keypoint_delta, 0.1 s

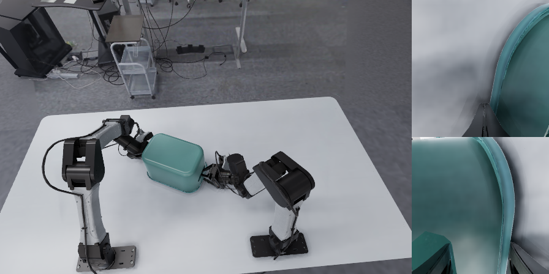R -21 859 380, -85 44 27, 41 90 -15, 48. L -268 877 474, 52 85 -11, 83 -53 -15, 0. Camera 889, -1 83 56, 100 1 0

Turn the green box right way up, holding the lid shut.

R497502494496500490508506512 L511510495515486485517489484
